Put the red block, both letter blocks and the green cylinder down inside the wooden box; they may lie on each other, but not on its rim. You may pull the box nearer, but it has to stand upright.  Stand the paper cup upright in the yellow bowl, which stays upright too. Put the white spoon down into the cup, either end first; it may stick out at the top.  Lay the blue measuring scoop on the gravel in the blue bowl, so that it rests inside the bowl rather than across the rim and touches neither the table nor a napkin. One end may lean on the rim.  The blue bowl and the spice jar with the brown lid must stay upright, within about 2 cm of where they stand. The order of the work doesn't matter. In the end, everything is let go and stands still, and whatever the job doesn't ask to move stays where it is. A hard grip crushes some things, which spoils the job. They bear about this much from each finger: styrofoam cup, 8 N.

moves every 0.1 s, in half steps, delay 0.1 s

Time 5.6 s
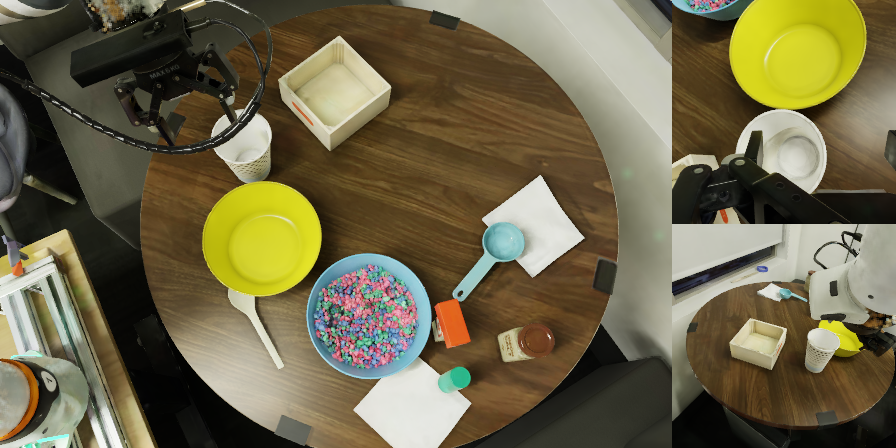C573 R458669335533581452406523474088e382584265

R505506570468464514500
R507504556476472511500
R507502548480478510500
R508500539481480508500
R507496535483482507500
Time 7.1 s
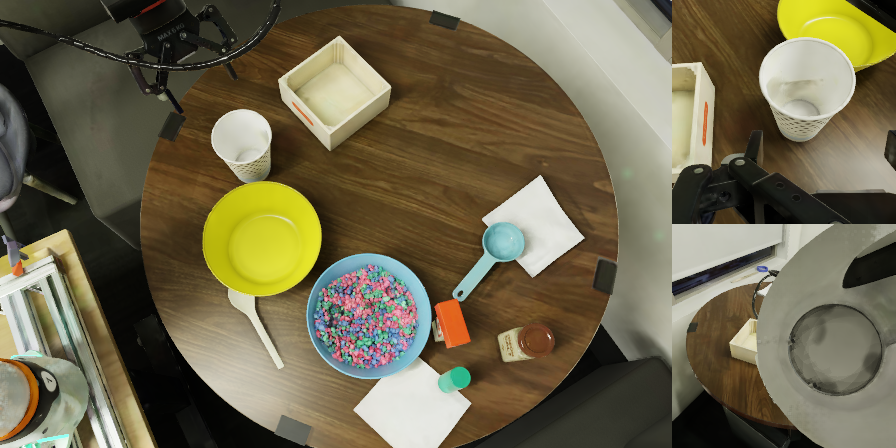C573 R458675351541572444419500441088e396591281

R505488505
R505488505
R505488505
R505488505
R505488505
R505488505
R505490505
R503494504
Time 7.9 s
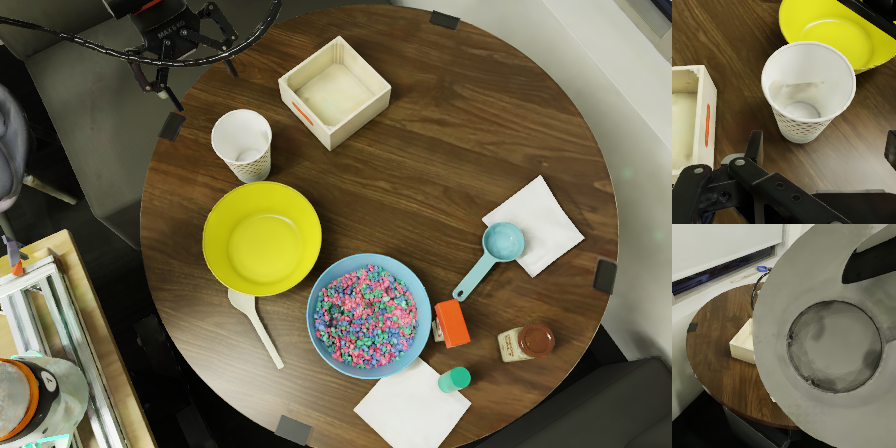C573 R458674352541571443419500441088e396592281

hold
hold
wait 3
R508518490
R517536481
R525558469
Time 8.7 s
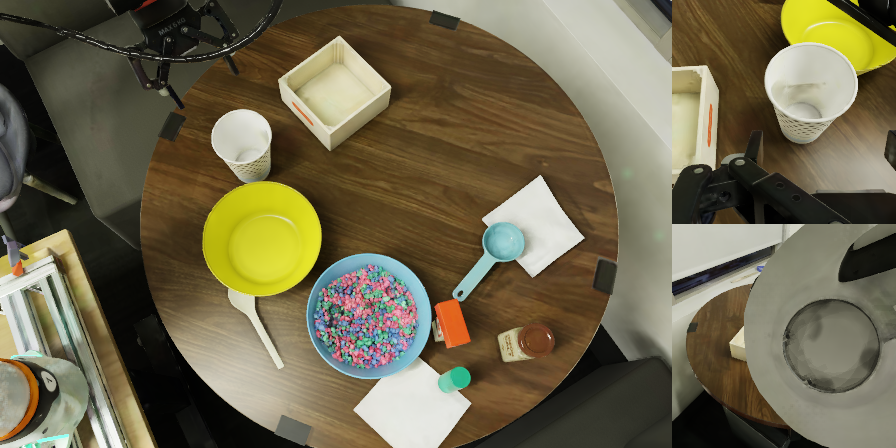C573 R458674352541571443419500441088e397592282

R531572459
R526562466
R526556464
R524548467506498497500
R523544469507498497500
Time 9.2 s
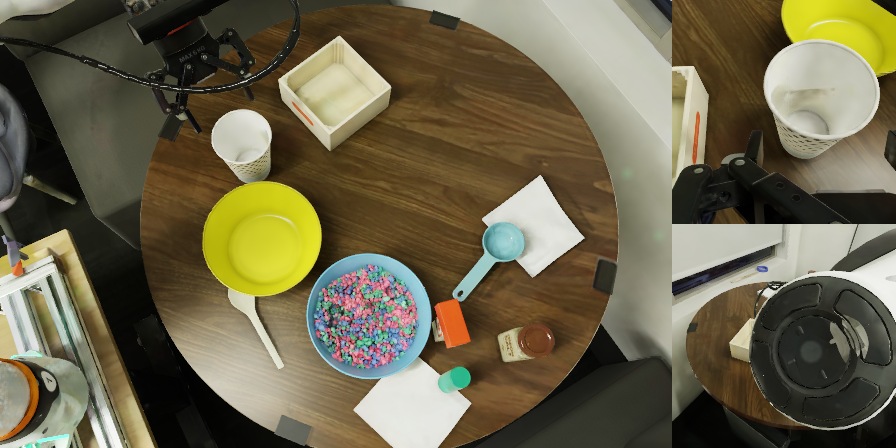C573 R463683346540570441419497441088e399593282

R515534475507500497500
R514526475507500497500
R512522475507500495500
R512520475507500495500
R511518473507500495500
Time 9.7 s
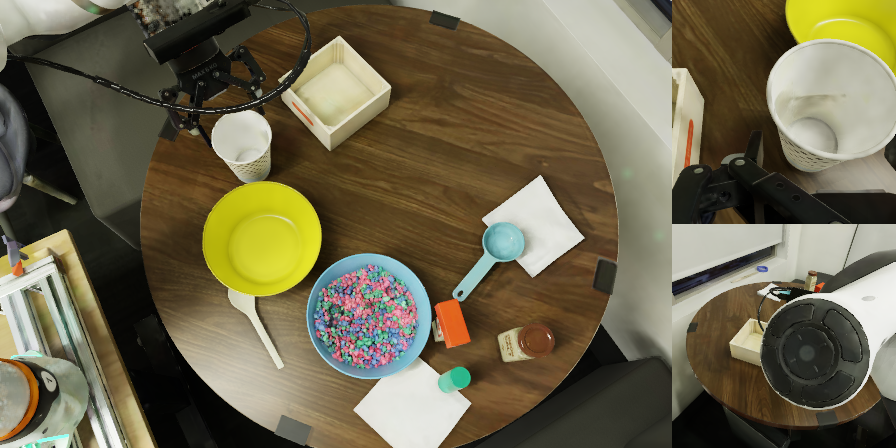C573 R466688343540570441419496441088e400593281

R508514478507500497500
R508512478509500496500
R508512478509500496500
R510512476507500495500
R506510477507500495500
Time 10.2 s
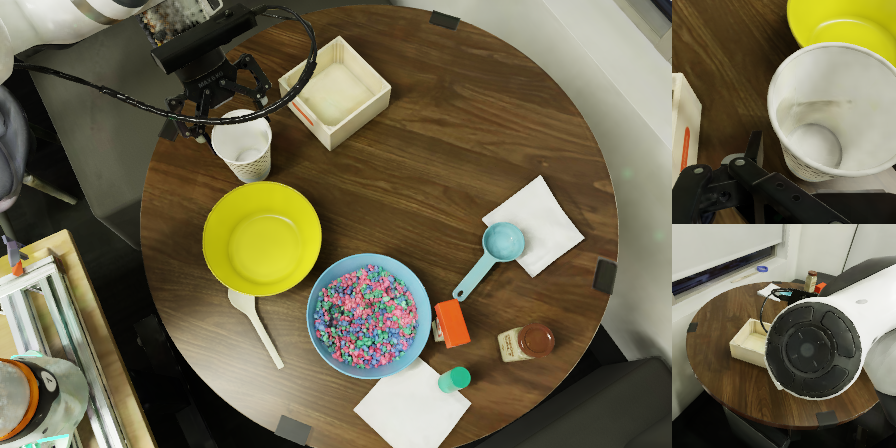C573 R468689341540570441419497441088e400593281

R502510481507500497500
R501508485507500497500
R500506488507500497500
R500504488507500497500
R500504488507500497500
R500504488507500497500
R500504488507500497500
R500506488507500497500
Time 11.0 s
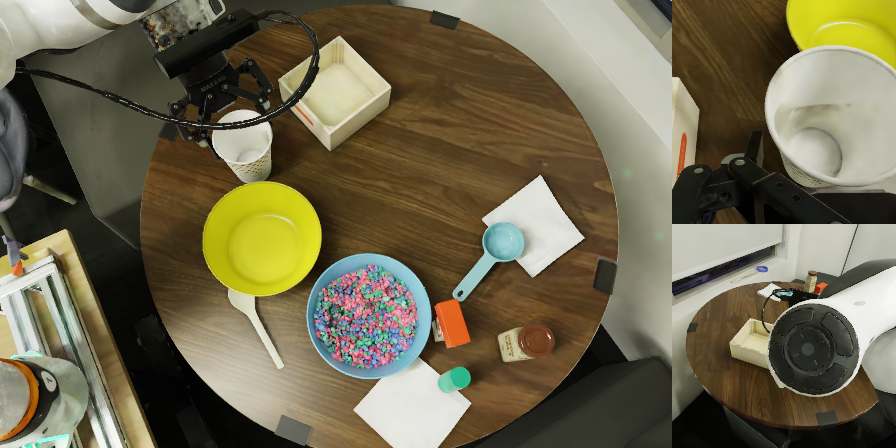C573 R469690340540569440419497441088e400592280

R500504488507500497500
R498504490506500497500
R497504494
R495504497
R497504496
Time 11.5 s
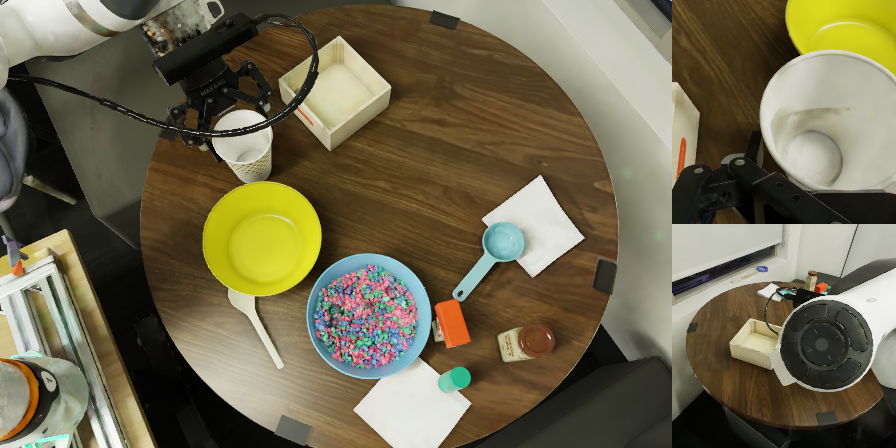C573 R469690339541570442419499441088e399591279

R497504496
R497504496
hold
hold
hold
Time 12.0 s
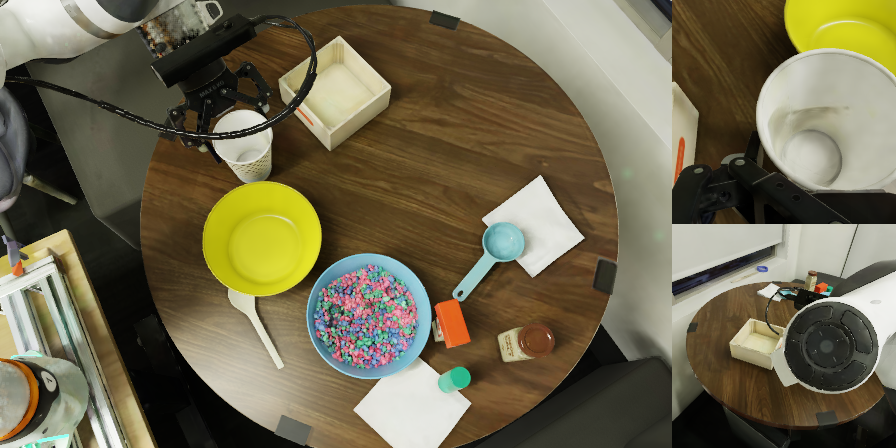C573 R469691339542570443419500441088e399591278

hold
hold
hold
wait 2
R498500500500500500494
R498500500500500500494
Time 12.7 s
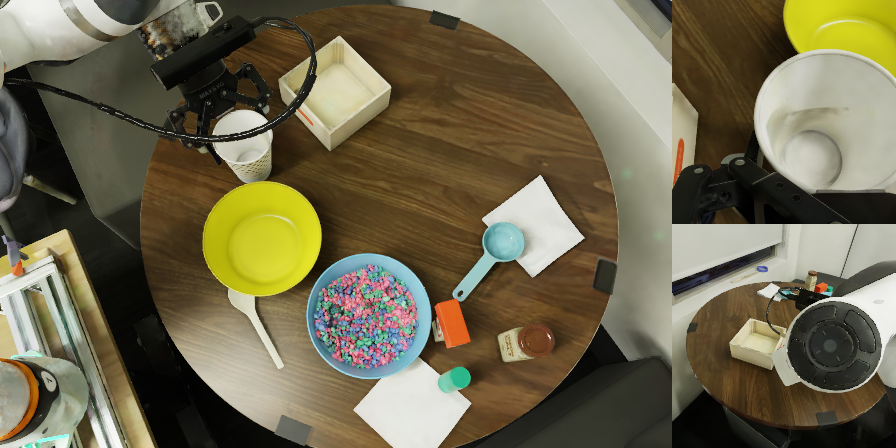C573 R469691339542571443419500441087e398591278

hold
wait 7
R504492497
R509484492
R510474490
R510466488
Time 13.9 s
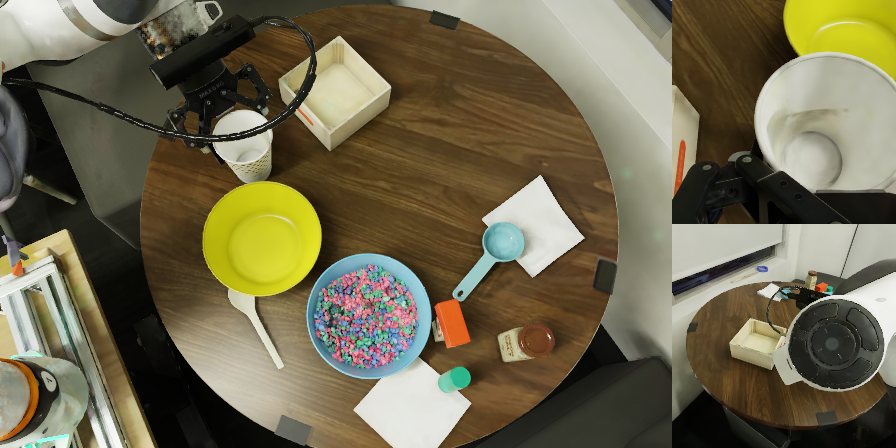C573 R469690339542570443419501441082e398590277

R508450488
R504436489
R500416490497500505500
R496398491495500507500
R497404494495502507500
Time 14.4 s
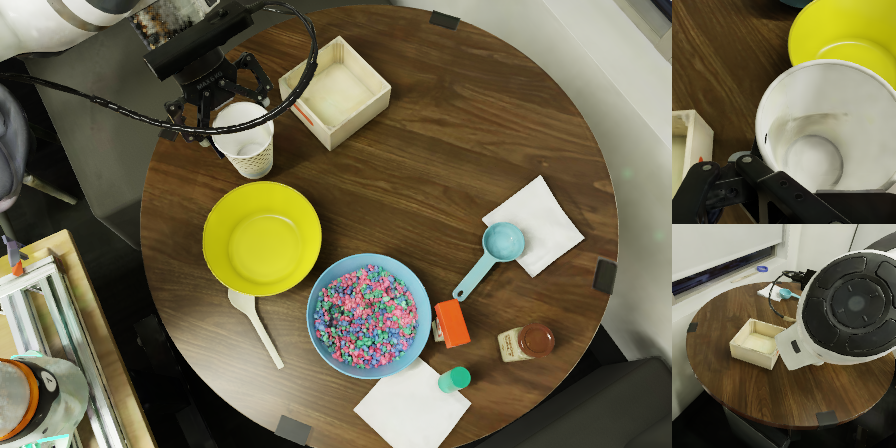C573 R470680338544571445420504441082e394588274

R497416496495502507500
R498448498495502507500
R498474498495502507500
R498490498493502507500
R498494498493502507500
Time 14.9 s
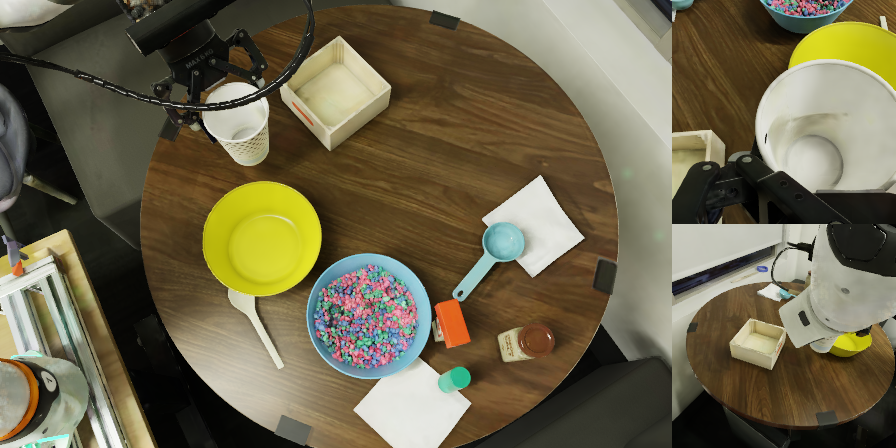C573 R470669337545571445420504440082e390587271

R498494498493502507500
R498494498493502507500
R498494498495502507500
R498494500495502507500
R498494500495502507500
R502492479495504507500
R504488458495508507500
R509486433495510507500
R512484412495512507500
R512486402495514507500
R509488400495512507500
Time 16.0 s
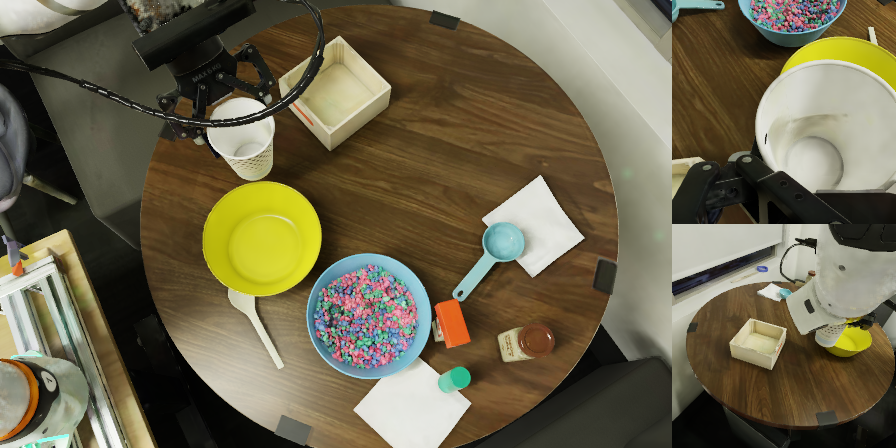C573 R473668329541571442416503445082e388586269

R510494402497512507500
R510498404499510504500
R511508408499510504500
R509518411501510504500
R505542432501506506500
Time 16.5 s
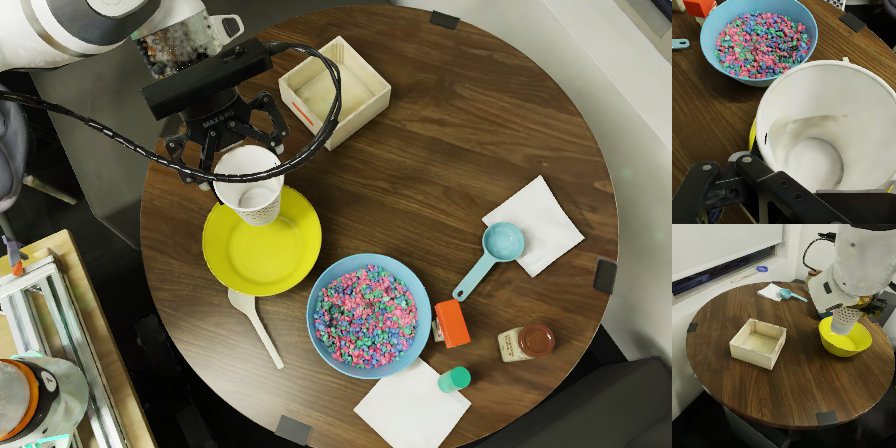C573 R476667311534570437411502454082e384584263

R503562451501504506500
R499578474
R498588488
R500584498
R505578503
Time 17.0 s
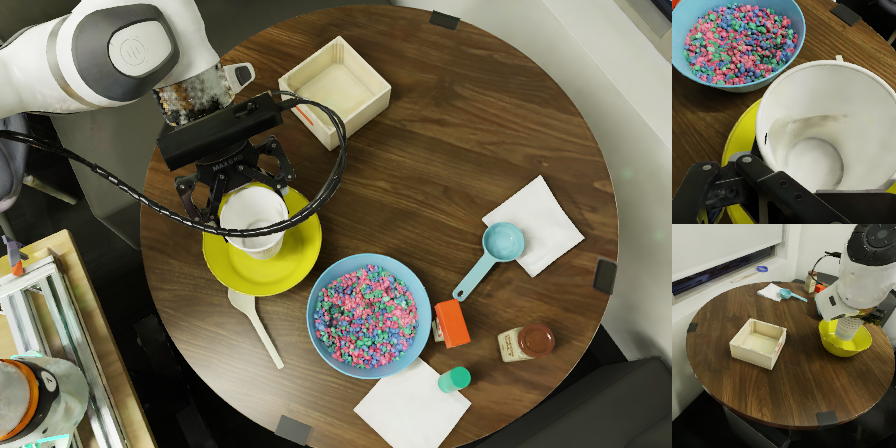C573 R476679303531571437410500456082e383584261

R509562504
R513546506
R514534510
R511528514
R513520514495498497507
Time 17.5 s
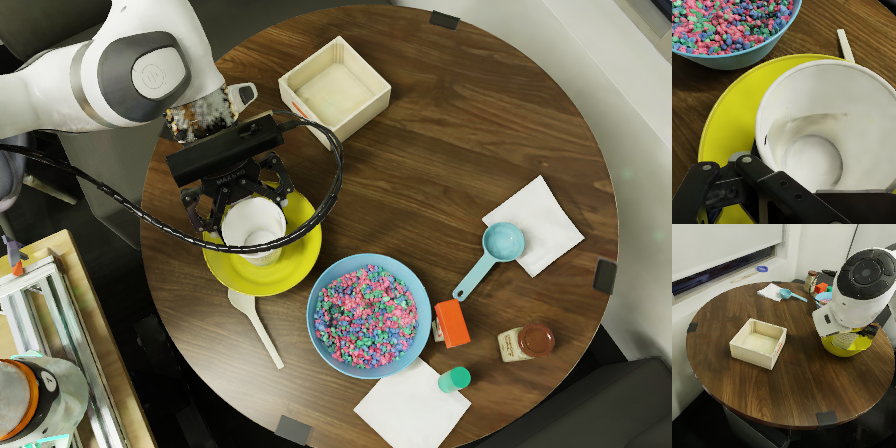C573 R474689303530572437410500457082e386584263

R512512512495498497507
R512506510495496497505
R512502510
R512502510
R512502510
R510502510
R510502508
R510502508
R512502508
R503502524
R495502540
R488498553
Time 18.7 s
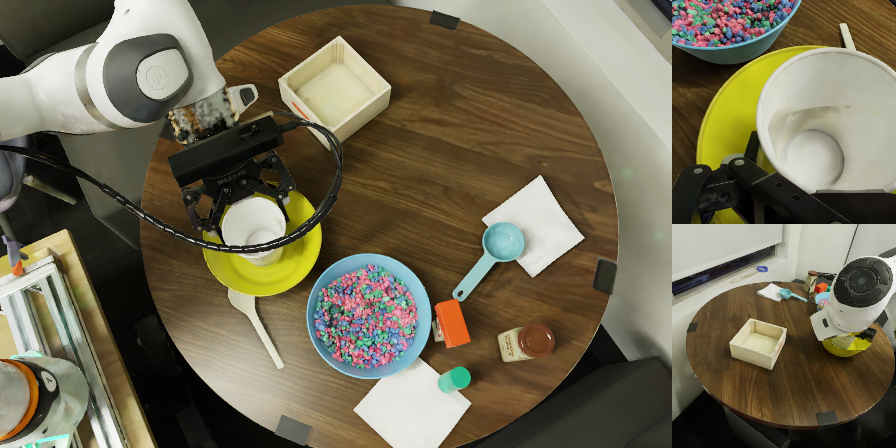C573 R474691304530572437410500457089e388585264

R484494564
R487464560
R489434551494502503500
R490404543494504503500
R489386537495504505500
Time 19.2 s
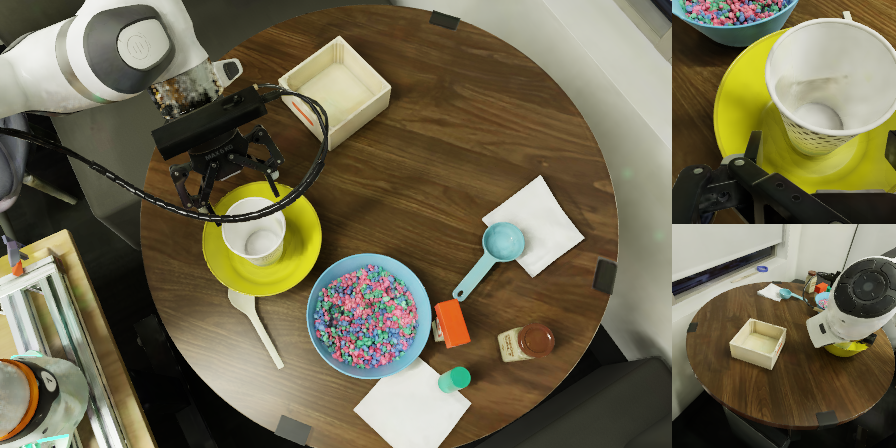C573 R471685314534571438411503455089e387585265

R487394529495502507500
R486410523495502507500
R489442514495502507500
R492470510495502507500
R493486505495500507500
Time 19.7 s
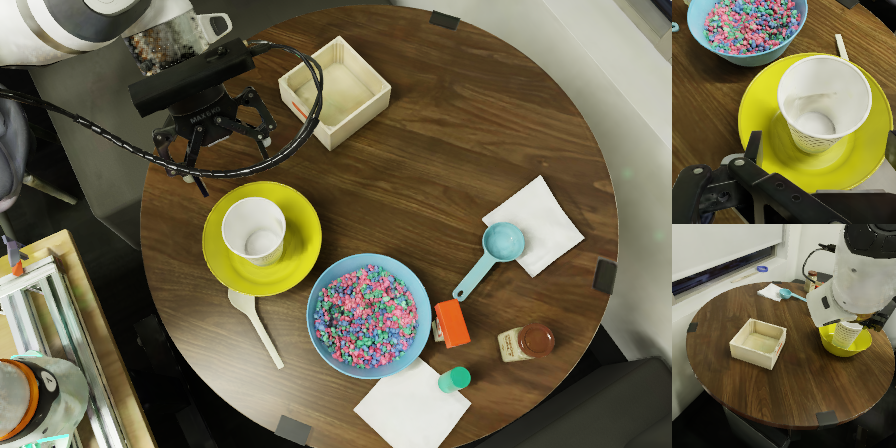C573 R470671317534571438411504456089e384584264

R494492503494500509500
R494492503494500509500
R494492503495500507500
R495492505495502507500
R495492505495502507500
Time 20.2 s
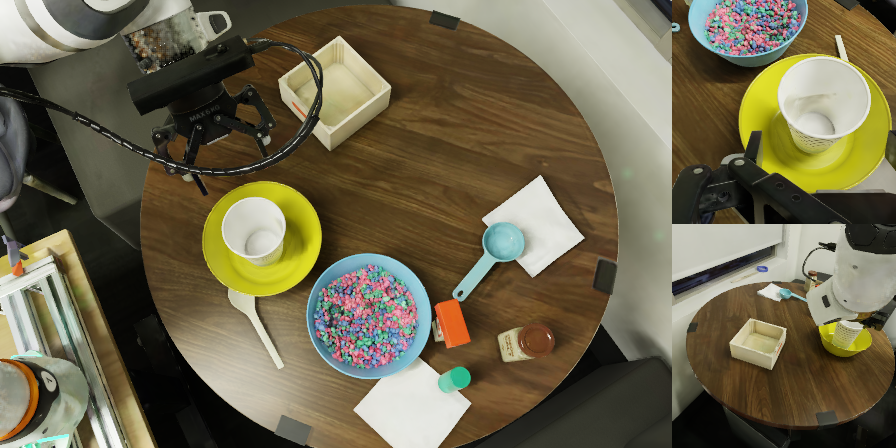C573 R470671317534571438411504455089e384584264

R495492505495502507500
R495492505495502507500
R495492505495502507500
R495494507495500507500
R497498507497500505500
R499502506
R501502504
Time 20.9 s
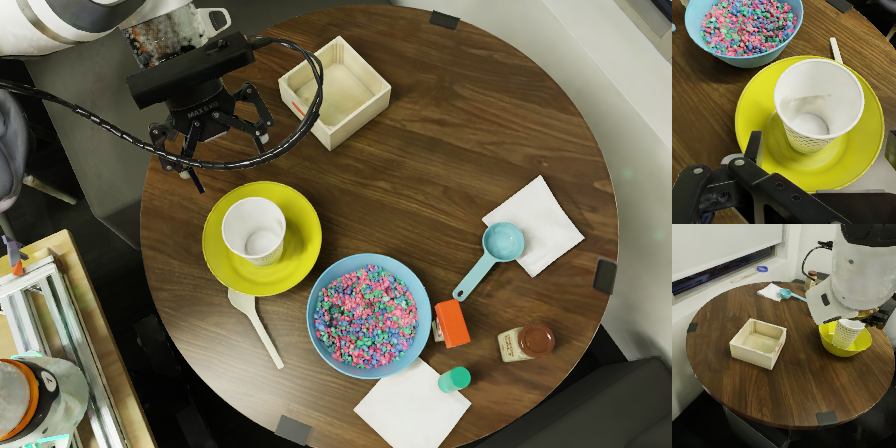C573 R469669317532571437410501456089e385585265

hold
hold
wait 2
R503502483505500505460
R505504464514498508460
R510504437522498510460
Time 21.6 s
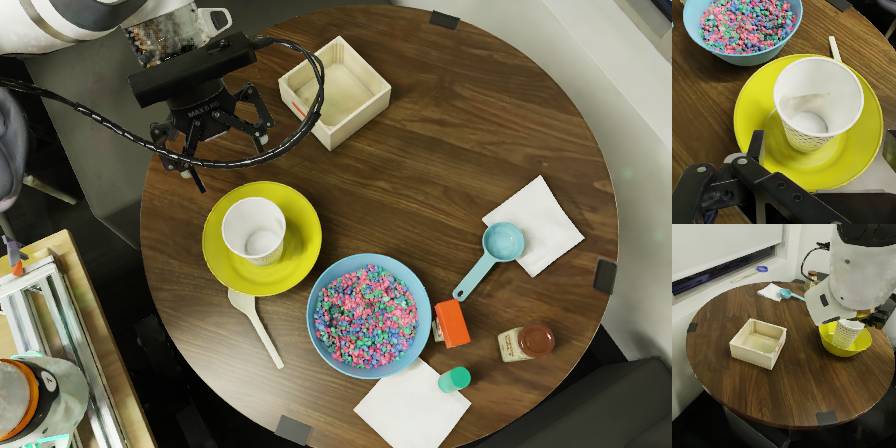C573 R469670317530572437410499456081e385584264

R516504415532496510460
R513504398536494509463
R509504390538492509471
R503506391538492509480
R500510394540492509489
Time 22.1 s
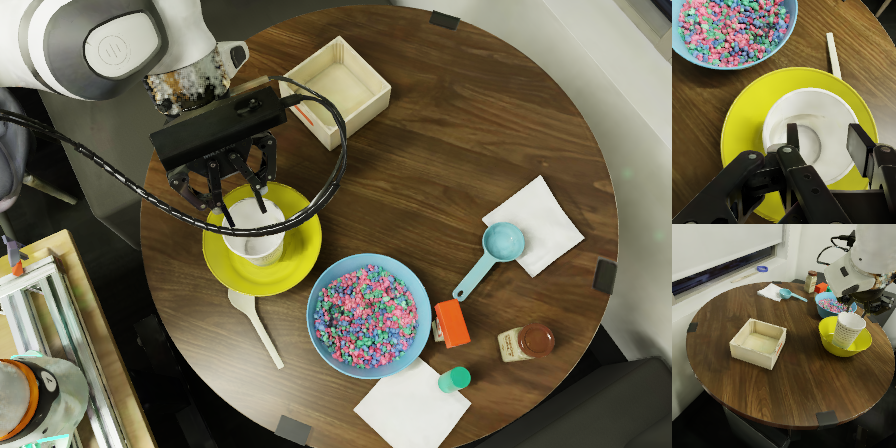C573 R473670304522584450410497456037e376583256

R501512398540492509500
R501516400540492509500
R502524404542492508500
R501532410542494508500
R501548418545494510500
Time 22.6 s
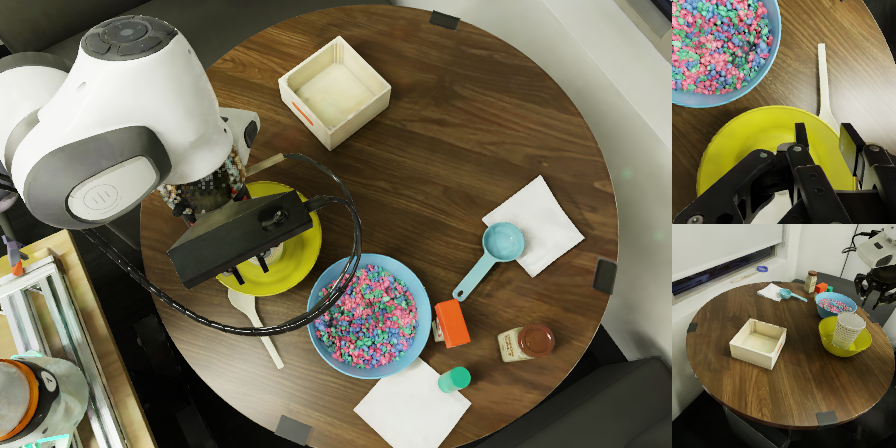C573 R475671284512596474412499453030e365584243

R500560427545494510500
R500574439545494510500
R501578451540494509500
R498562470531496504500
R498558480525496501500
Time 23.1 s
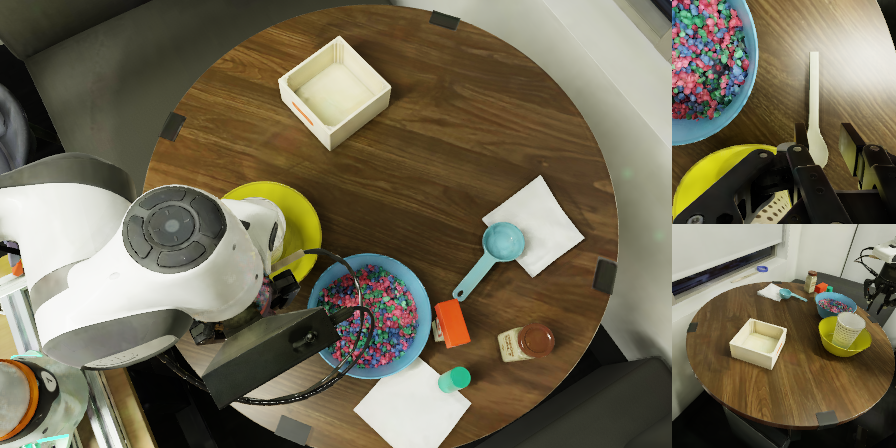C573 R476681272503600497413501451030e364585237

R500552490522496500500
R501552494520498500500
R503548493518498501500
R503540495514498499500
R504536497512498498500
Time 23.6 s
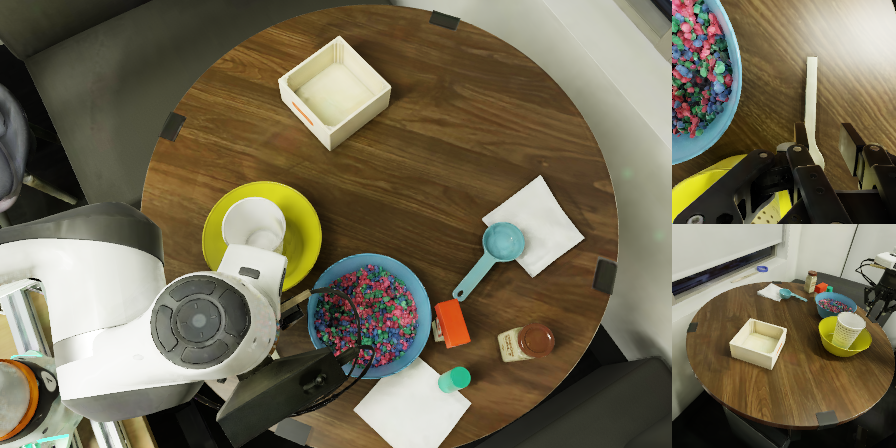C573 R475688269499600508413503450030e366585236

R502532500512498498500
R502530500512500498500
R502530500512500498500
R504530497511500496500
R502528500509500496500
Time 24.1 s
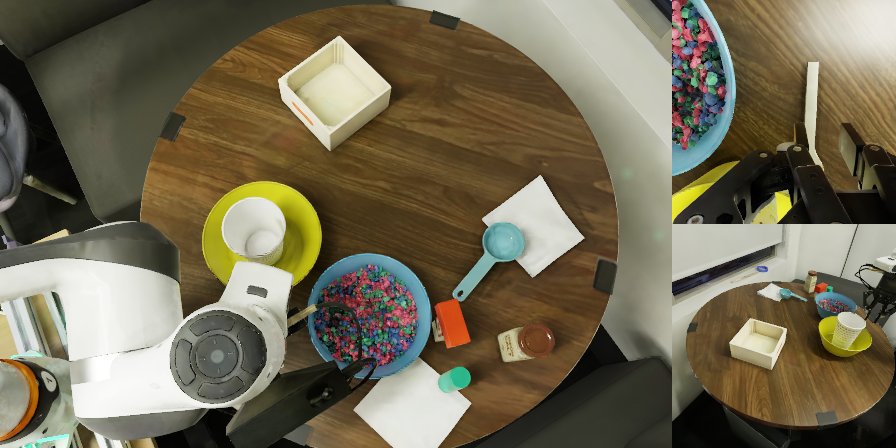C573 R476692268496599514414503450030e368584236

R502522500507500495500
R501516504505500495500
R501514504505500495500
R501512504505500495500
R501512504503500493500
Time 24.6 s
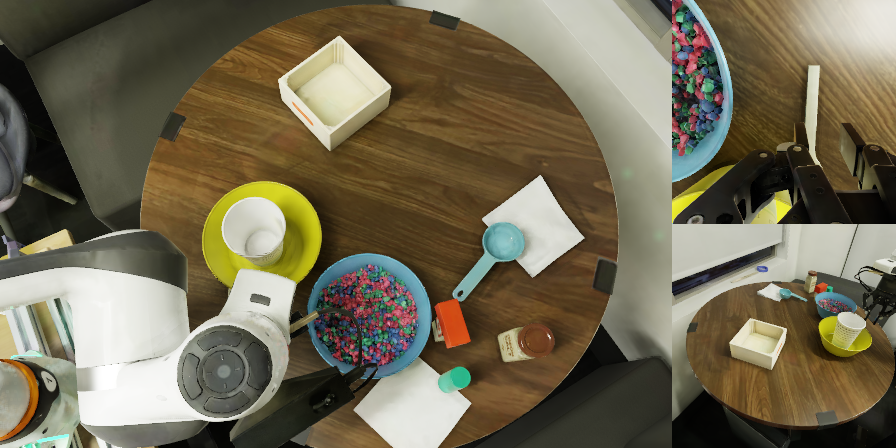C573 R476693267495599516414504450030e369584236

R500512502503500493500
R500512502503500493500
R500512502503500493500
R500512502503500493500
R500512502503500493500
R498510502
R498506500
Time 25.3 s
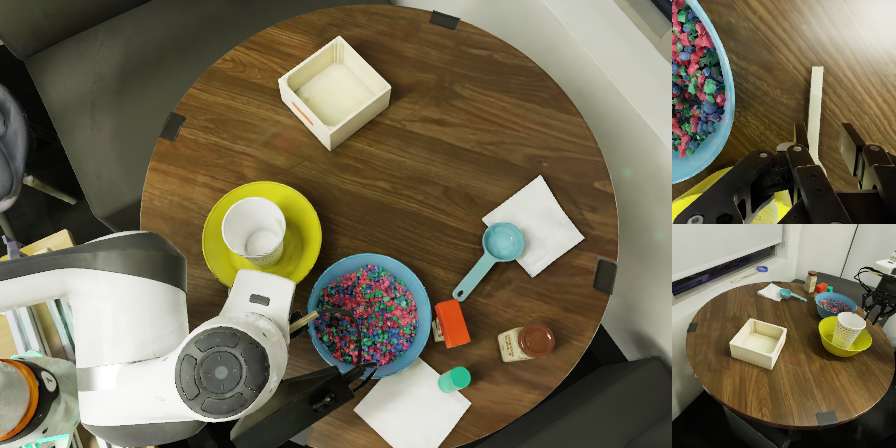C573 R476695268497599516414506450030e369584235

hold
R498496500
R498494500
R498494500
R498496500
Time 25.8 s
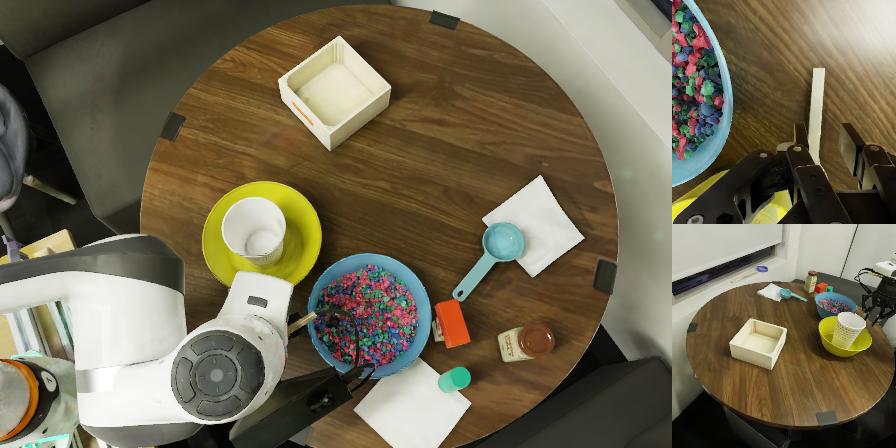C573 R476695268498599517414507450030e369584235

hold
hold
hold
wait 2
R498518502
R495536507500502500500
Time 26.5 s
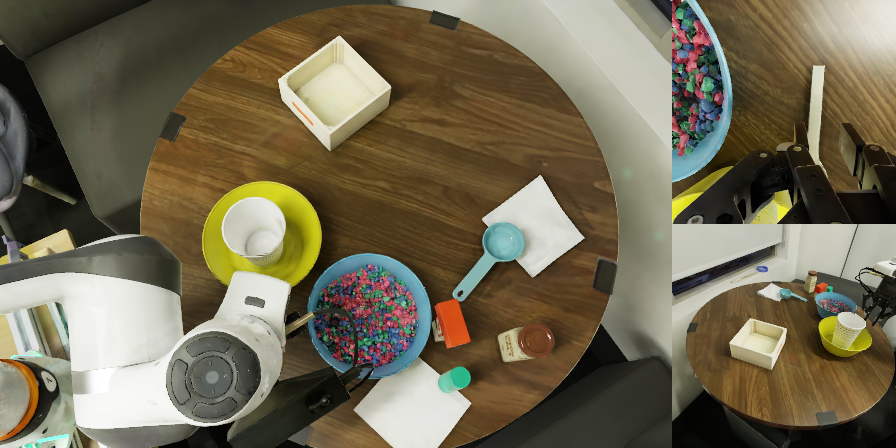C573 R476695268498598517414507450030e369584235

R496552509
R497564507
R503558504
R504548501
R508532500498502502471
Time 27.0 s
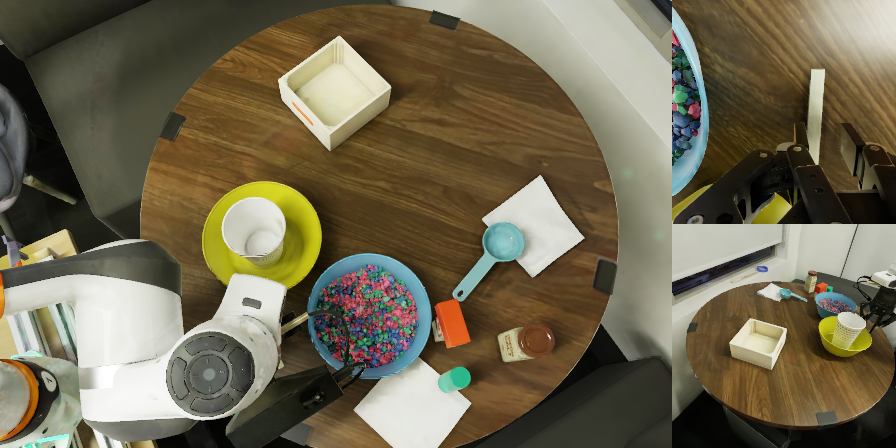C573 R474703269499598517414508450030e371584235

R508518500500500502471
R508510500500500502473
R506506501500500502482
R506506501500500502491
R506506501500500502491
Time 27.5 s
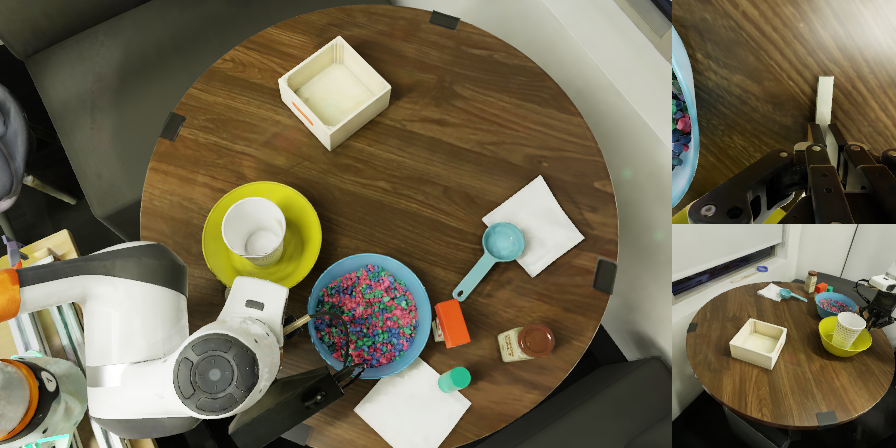C573 R474706269499599517414508450009e373584236

R506506501500500502491
R506506501
R506506501
R506506501
R506506501
R495498495
R484490489
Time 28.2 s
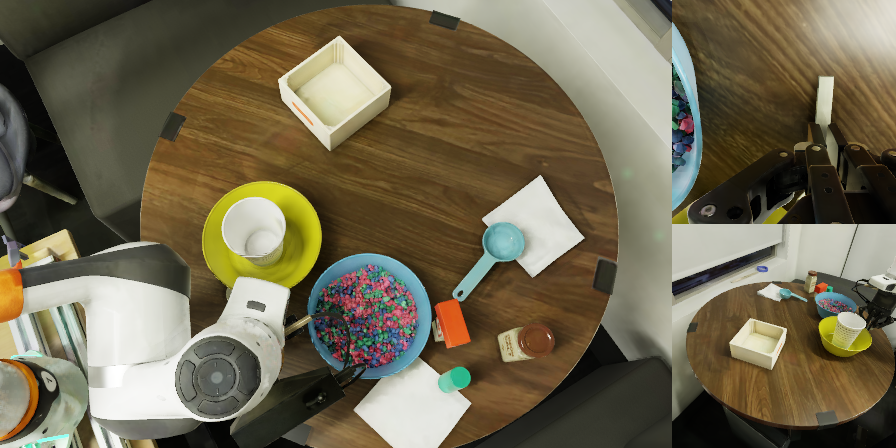C573 R475706269499598518414508450009e373584236

R470468483
R459446477
R448406471
R441374469
R448372473
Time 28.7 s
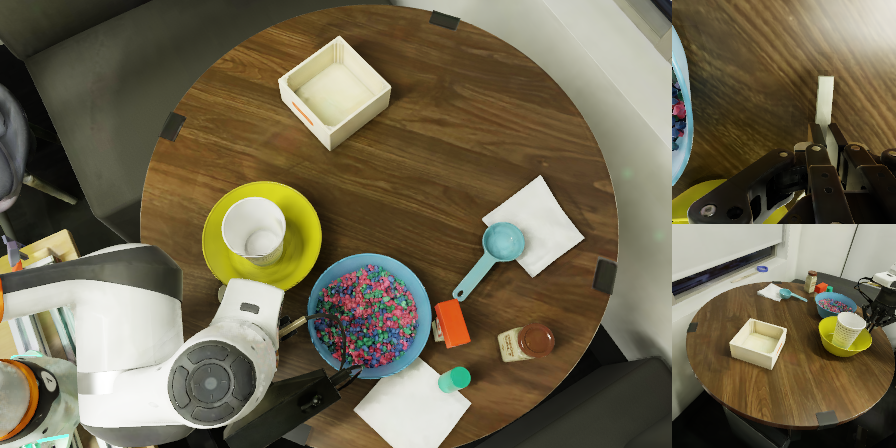C573 R472701268497598519414507449009e369585234

R457384480495504497491
R468422482493504497491
R476454480492506500491
R482478479490506500491
R485486476490504502491
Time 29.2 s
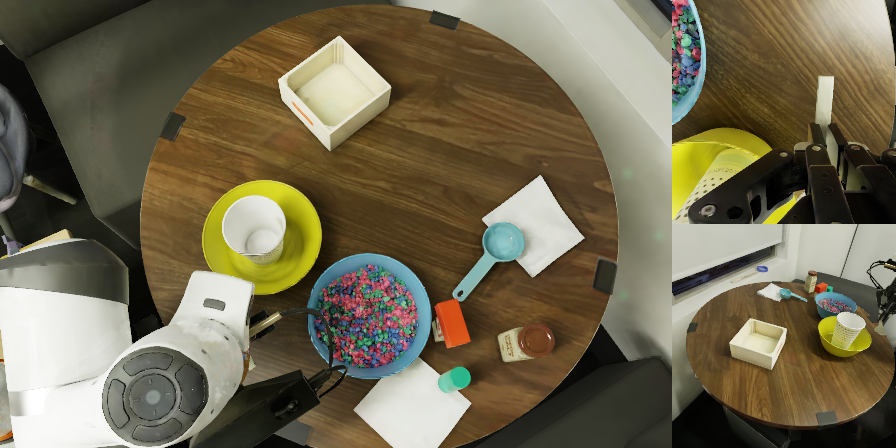C573 R468686268498598521414510449009e356588229

R486488478490504502491
R486488478490504502491
R486488478490504502491
R488488478490504502491
R488488478490504502491
R490486481492504500491
R491486483494504499491
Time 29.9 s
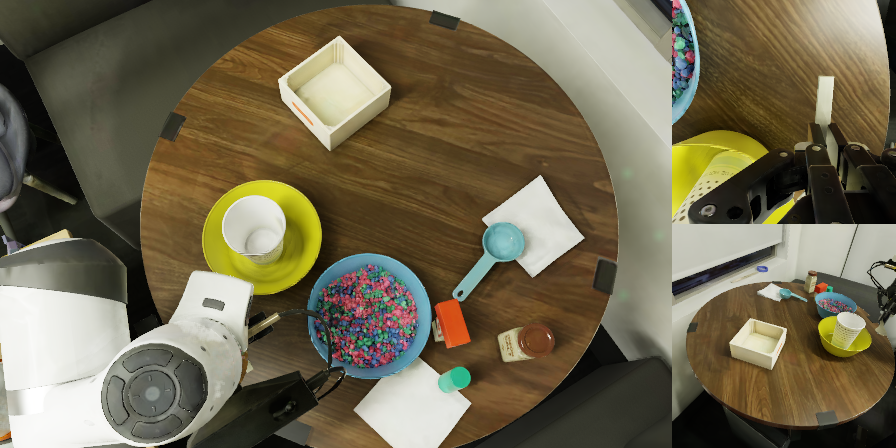C573 R467686267498598520414508449009e356588229

R491486483494504499491
R491486485494504499491
R491488485494502499491
R491488485494502499491
R491488485494502501491
R491488485
R491488485
R491488485
R493486487
R494488489
R494490491
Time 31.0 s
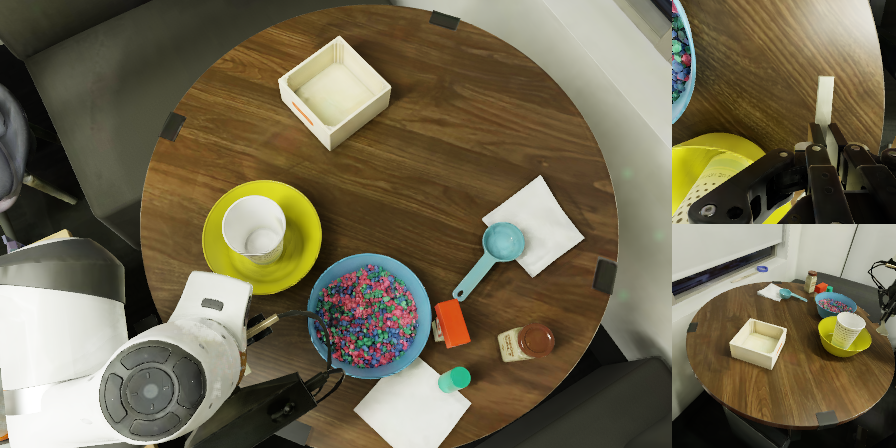C573 R467686267497598518414507450009e355588229

R494490491
R494490491
R494490491
R497476494491502494491
R498462498484500489491
R502436508474496481491
R503418516467494476491
R504404520460494471491
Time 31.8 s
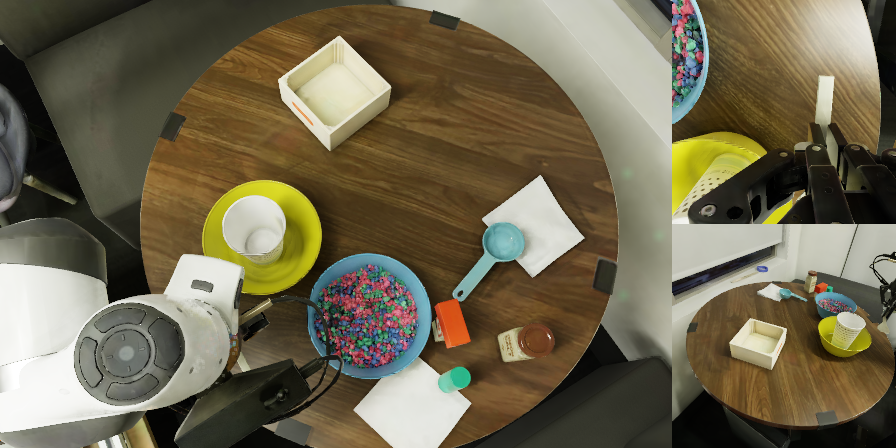C573 R467680267503599510415508448009e352589230

R504400520457494470491
R506400519455494468491
R508402519455494468491
R510408522455494468491
R514414528455494470491
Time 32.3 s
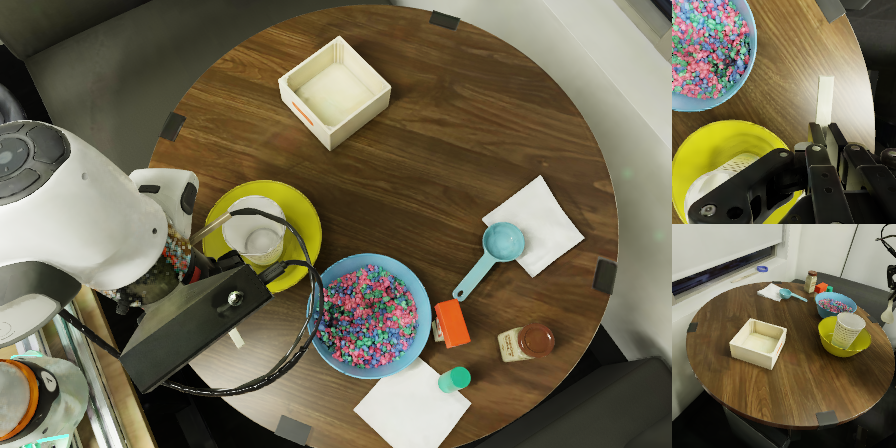C573 R468662273523596483420509440009e345591232

R517426535455494470491
R520436543455494470491
R527452556455494470491
R531464565455494470491
R535480577456494472491
